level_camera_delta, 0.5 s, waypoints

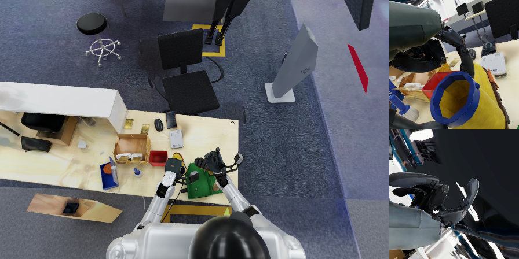R 147 984 341, -8 -95 -31, -25 -28 93, 65, tips 23 81 132, 2 173 141, -23 94 76, -48 99 82, -69 120 74. L -57 1195 343, 10 98 16, -12 17 -98, 55, tips 19 -59 76, 11 -153 142, -18 -101 65, -33 -120 76, -54 -128 64. Camera 1357, 2 89 45, 100 -2 0

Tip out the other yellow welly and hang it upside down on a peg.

R500500500500500500505i500499500r500500500 L539192517606567475453t500501499i500500500m500500500
